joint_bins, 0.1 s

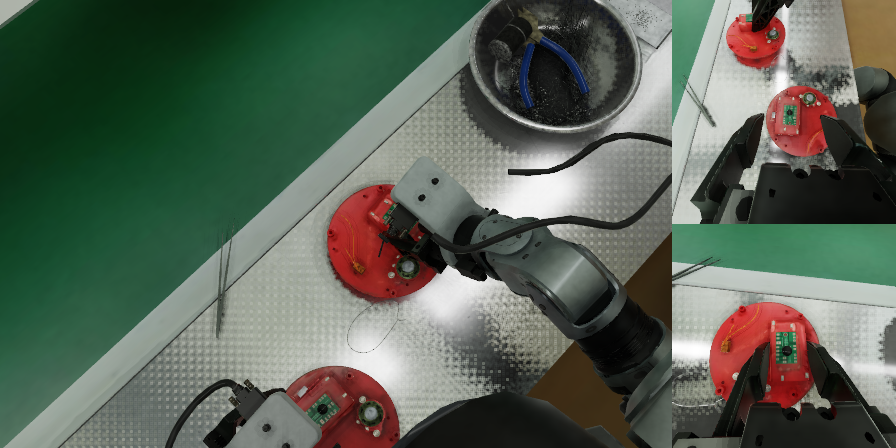R joints -4 -14 -6 -33 7 66 15, 253 -194 27, 69 9 -72, 13 -99 1, 39. L joints -15 35 -23 -42 14 51 -71, 168 24 68, 2 -72 -70, -100 -4 1, 64. Camera 126 24 729, 23 -22 -95, -68 -73 0

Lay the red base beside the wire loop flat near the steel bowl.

128 128 128 128 128 128 128 0 128 128 128 128 128 128 128 199
